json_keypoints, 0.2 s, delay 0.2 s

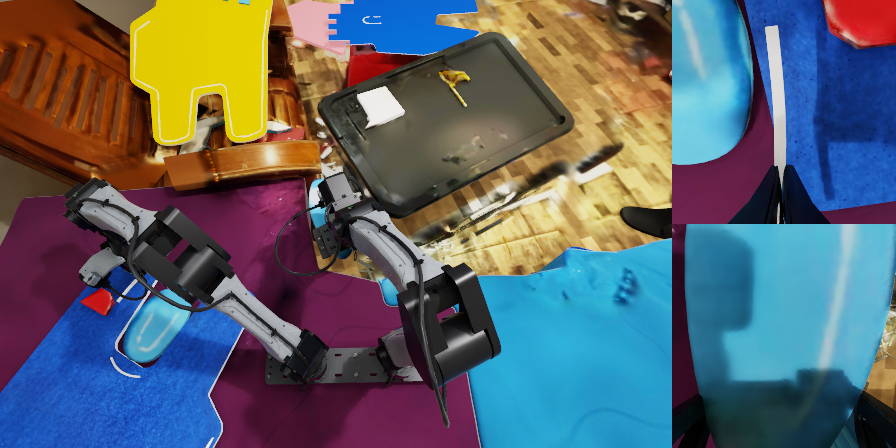R 272 22 86, 33 11 -94, 35 -94 2, 81. L 204 484 77, -23 15 -96, 55 83 0, 4. Camera -104 29 838, 48 1 -88, -2 -100 -2
{"right": {"points": [231.5, 9.1, 198.0, 253.8, 69.2, 84.7, 289.2, -25.1, 86.5]}, "left": {"points": [231.5, 466.1, 192.0, 210.5, 494.3, 76.6, 197.0, 474.0, 76.7]}}

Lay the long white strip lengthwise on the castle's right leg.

{"right": {"points": [206.4, 61.0, 188.9, 223.3, 110.7, 77.0, 259.4, 64.0, 77.3]}, "left": {"points": [208.8, 508.5, 184.5, 183.4, 533.1, 69.4, 173.6, 515.7, 69.6]}}
